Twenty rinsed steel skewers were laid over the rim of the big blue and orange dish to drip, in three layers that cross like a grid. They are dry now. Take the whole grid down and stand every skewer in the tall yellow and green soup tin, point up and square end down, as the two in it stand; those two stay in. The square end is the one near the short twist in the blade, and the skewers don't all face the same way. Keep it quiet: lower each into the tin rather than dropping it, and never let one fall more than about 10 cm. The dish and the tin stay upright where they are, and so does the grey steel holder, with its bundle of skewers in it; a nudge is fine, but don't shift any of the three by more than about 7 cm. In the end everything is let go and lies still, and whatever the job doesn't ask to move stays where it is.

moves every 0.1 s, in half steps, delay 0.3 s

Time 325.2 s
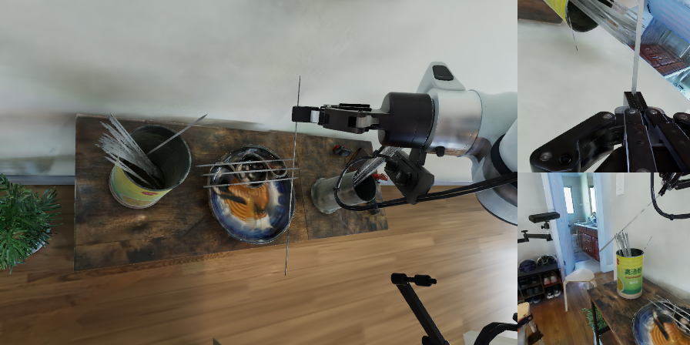C557 R563581300421560513443437448004e577526179

R381406483579468525497
R371418482577474526497
R362426483576478524497
R368458485557488518497
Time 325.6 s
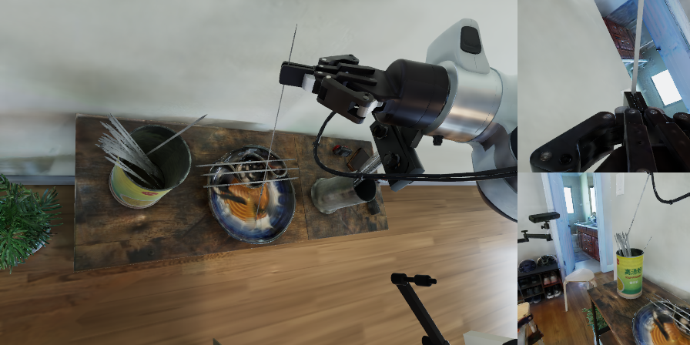C557 R544561301410540515468461413004e575525176

R376484486540496511497
R409508488524500507497
R438520488511504502497
R473520490505504502497
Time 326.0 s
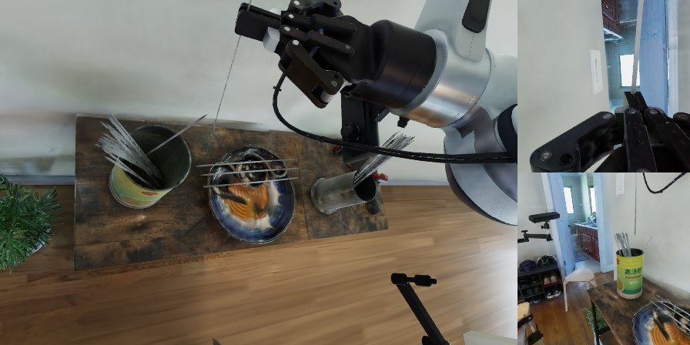C557 R526549300404524514483490402004e572523173

R493514492503506501497
R502510493500506500497
R504506492500506500497
R504504492
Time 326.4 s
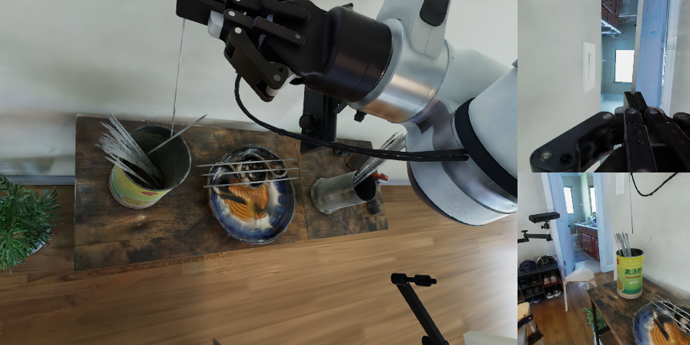C557 R513550299403520514486499401004e570523172

R504506492
R502504493
R502504493
R501502496
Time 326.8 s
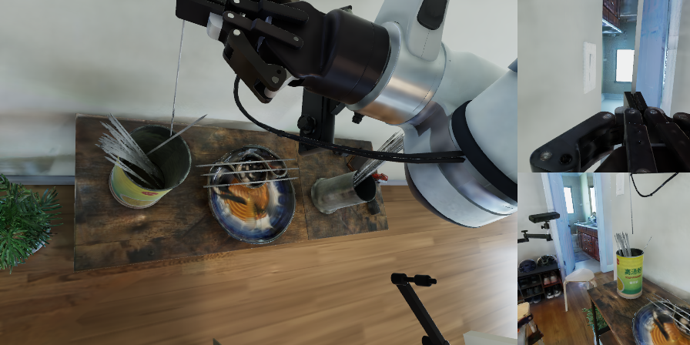C557 R513550299403520515485499401004e570523171

hold
hold
hold
hold
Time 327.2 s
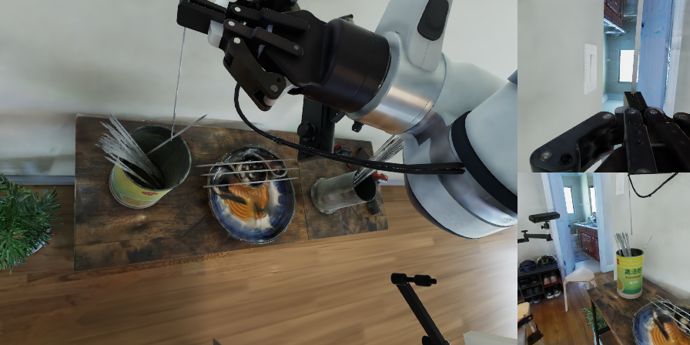C557 R513551298403520516483499401004e569522169

hold
hold
hold
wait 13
R500510500
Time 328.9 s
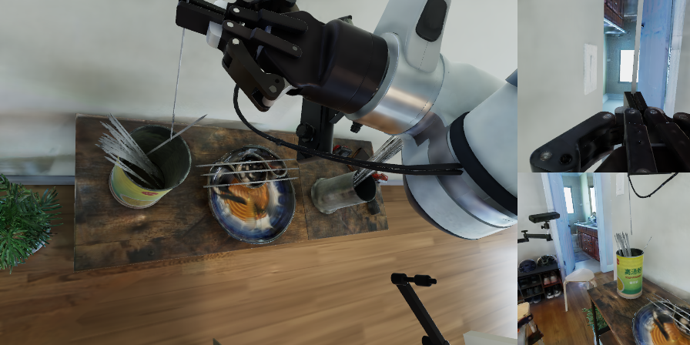C557 R513551298403520517483499401004e569522169

R501520497
R503552497
R507580495
R512614492
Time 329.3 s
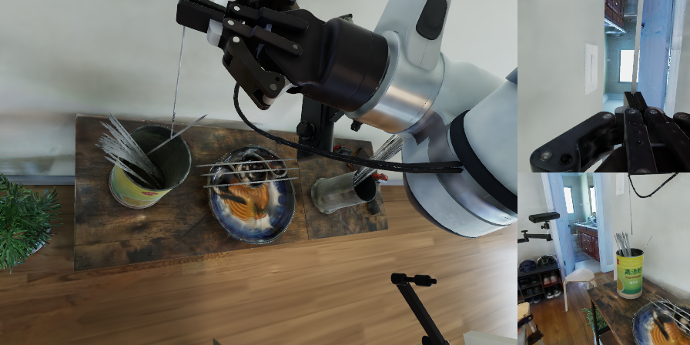C557 R513551299403520517483500401004e569522170

R514636491
R516646490
R517648488
R517646488
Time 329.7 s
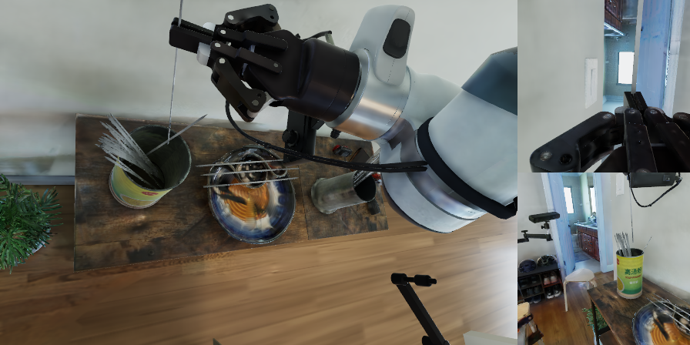C557 R514562299403520516484500401004e570523173

R517642488
R517638488
R517636488
R517624488
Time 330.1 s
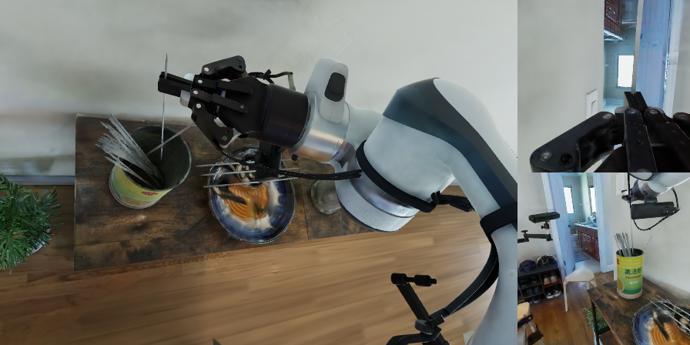C557 R516585299403520515484499401004e571526179

R516612490
R514590491
R512574492
R507550491
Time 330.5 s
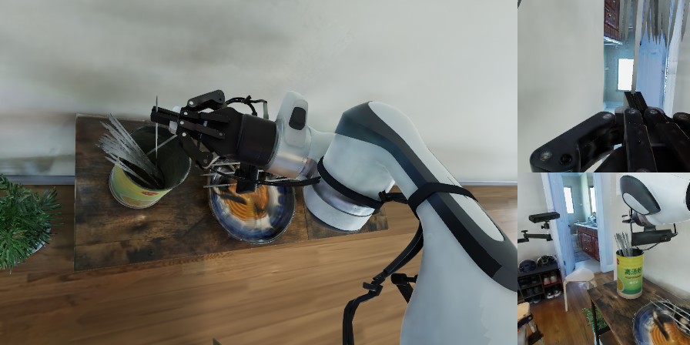C557 R518605298403521515484499401004e572530187

R506532492
R506514492
R506504492
R506498492
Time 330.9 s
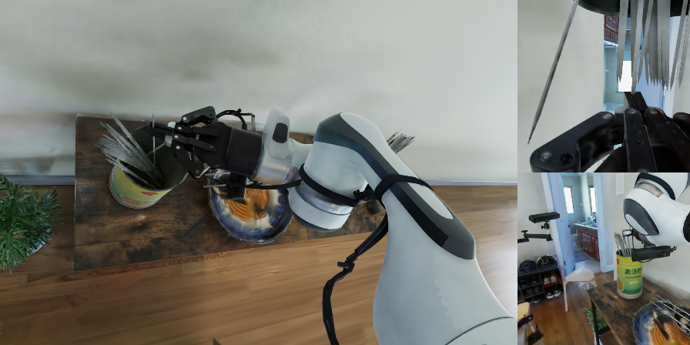C557 R519616298403520516484499401004e573533192

R506498492
R506498492
R506498492
R504498492
R503498490
R501498491
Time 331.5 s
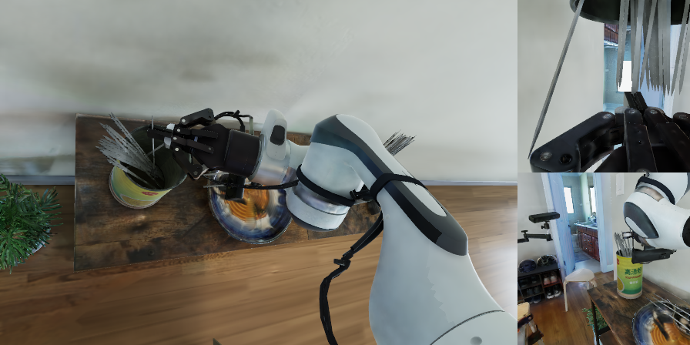C557 R519618298403520516484499401003e573534193

R499498492
R497496492
R496496495
R495496498
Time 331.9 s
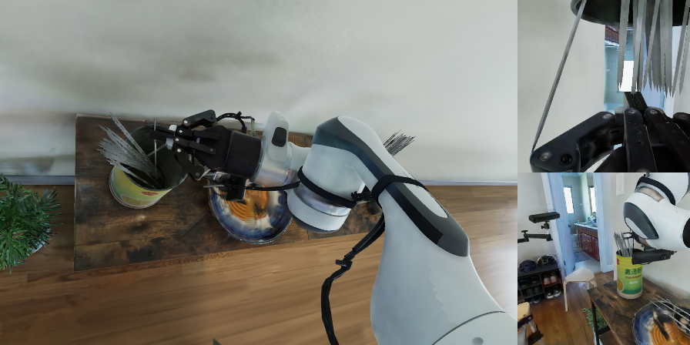C557 R520619298403520516483499401003e573534193

R498496501
hold
hold
hold
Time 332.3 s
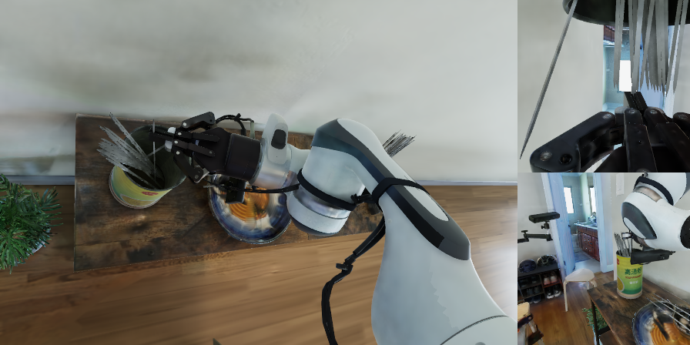C557 R520618297403520516483499401004e573533192

hold
hold
R501500502500500500515
R501500502500500500515
R501500502500500500515
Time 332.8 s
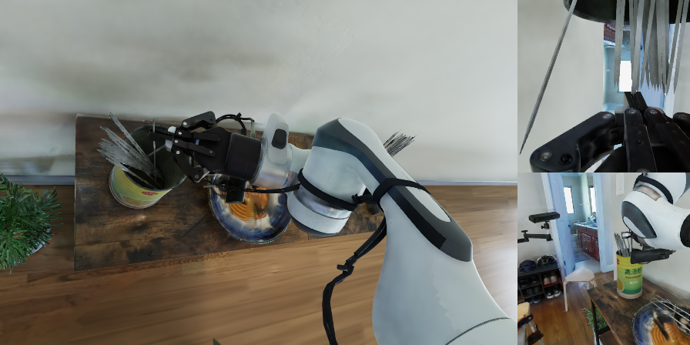C557 R520618297403520516483499401004e573533192

R501502502500500500506
R501502502
R500502500
R500500500
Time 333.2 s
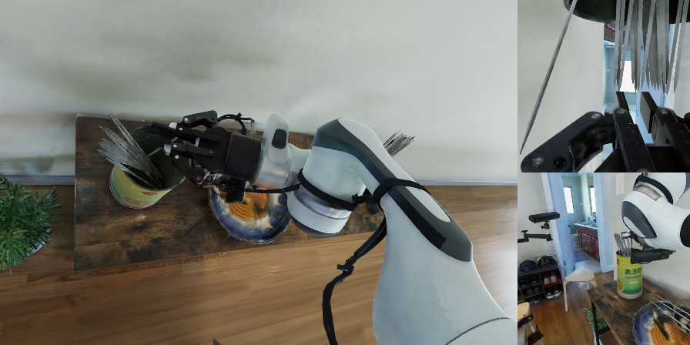C557 R520618297403520516483499401019e573533192

R500500500
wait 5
R510500492
R522498484
R556496459490502497500
R586494438481504494500
R606494422455508488500
R612494420435514483500
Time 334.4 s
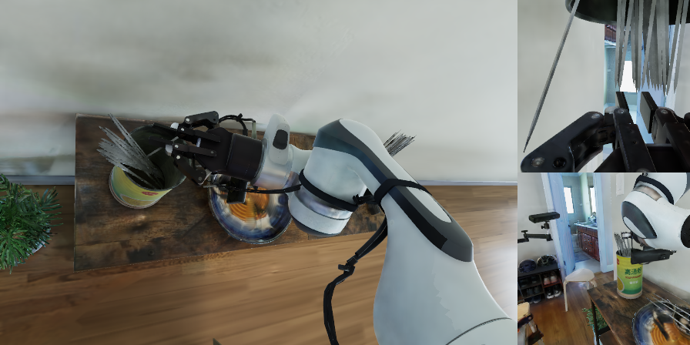C557 R521618297404520517482499402019e574532191

R604496427421520481500
R596502436416526479500
R592514448413532476500
R593524458413536476500
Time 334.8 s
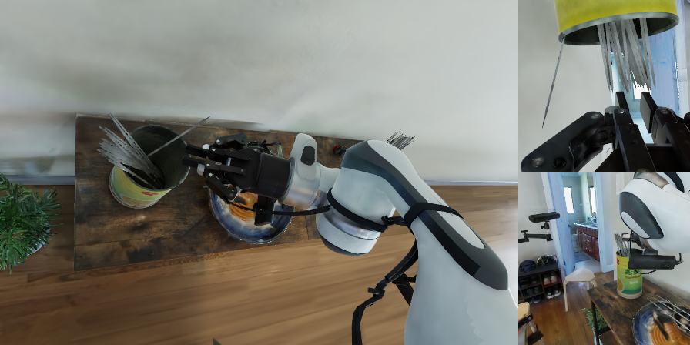C557 R537620290406529519475481405019e576529185

R595532468415540475500
R598538476417544474500
R598542484419548476500
R599544491421550475500
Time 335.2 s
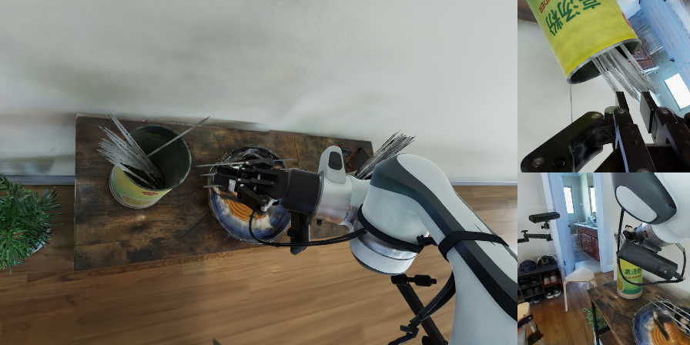C557 R551621284413545518458449425019e576526178

R597546499425554474500
R596548508427556473500
R595552517429560474500
R593558524431564473500
